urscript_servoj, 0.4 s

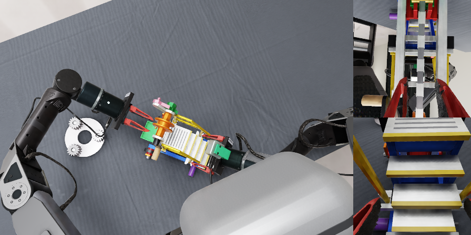R joints -18 139 -32 -109 -72 59, 266 -44 92, 64 58 -50, 67 -74 -1, 88. L joints -28 159 -114 -52 87 -80, 399 76 186, -65 -59 -47, 67 -74 0, 24. Camera 217 68 923, 21 -10 -97, -44 -90 0
servoj([-0.3083, 2.4259, -0.5504, -1.9057, -1.2508, 1.0366]) # right
rq_move(7) # right
servoj([-0.4888, 2.7670, -1.9907, -0.8997, 1.5100, -1.4012]) # left
rq_move(186) # left

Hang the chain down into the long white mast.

servoj([-0.3105, 2.4305, -0.5632, -1.9117, -1.2484, 1.0293]) # right
rq_move(73) # right
